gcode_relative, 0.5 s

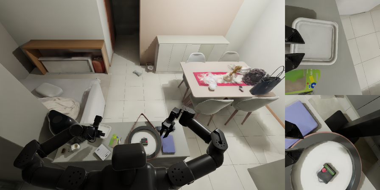R 331 -261 141, -33 27 -91, 64 77 0, 19. L 382 263 91, 33 -7 -94, -28 -96 -3, 20. Camera -75 -50 1149, 65 -4 -76, -4 -100 2

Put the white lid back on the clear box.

T1 G91 G1 X0.0 Y0.0 Z0.0 A0.0 B0.0 C0.0 S18.5
T2 G91 G1 X-56.2 Y4.7 Z-3.2 A-7.8 B-24.6 C6.5 S19.7
